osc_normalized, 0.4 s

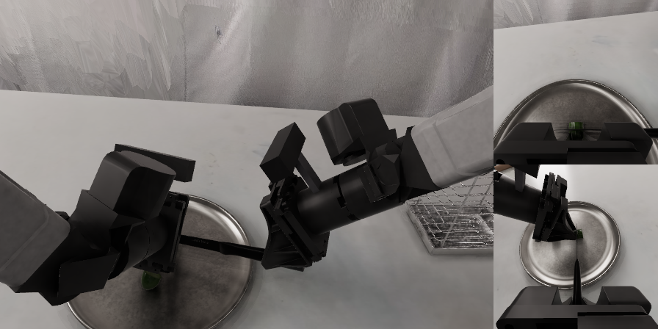R 314 -52 48, 14 71 -69, 95 -30 -12, 14. L 346 98 18, 78 -20 -59, -25 -97 0, 20. Camera -9 16 464, 78 -5 -62, 0 -100 8

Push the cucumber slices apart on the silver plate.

[0.002, -0.001, 0.000, 0.000, -0.003, 0.005, 1.00, 0.000, 0.000, 0.000, 0.000, 0.000, 0.000, 0.54]
